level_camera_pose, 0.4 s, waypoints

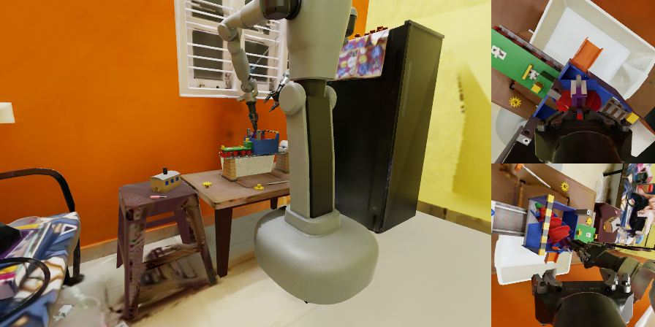R 148 10 1601, -59 72 -35, -51 -68 -52, 78. L 69 160 1515, 18 98 -12, 42 3 91, 10. Camera 450, 0 25 97, 100 -1 0
R537502650441572465449432448078 L517540629518598488542503591010

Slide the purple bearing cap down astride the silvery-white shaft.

R537502650441572465449432448080 L517540629518598488543503590023
